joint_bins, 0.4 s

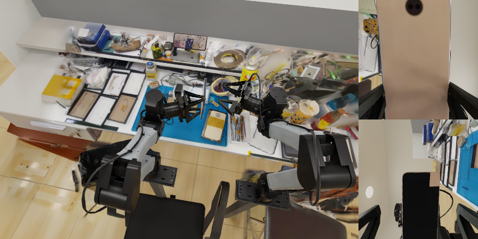R joints 13 79 31 49 -61 89, 291 -10 248, 27 96 0, 2 0 -100, 97. L joints -2 49 15 33 65 -90, 226 72 243, 40 -92 0, 1 0 100, 75. Camera -216 69 838, 52 10 -85, 19 -98 0

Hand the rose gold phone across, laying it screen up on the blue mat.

127 128 127 128 128 129 255 127 128 127 129 127 127 157
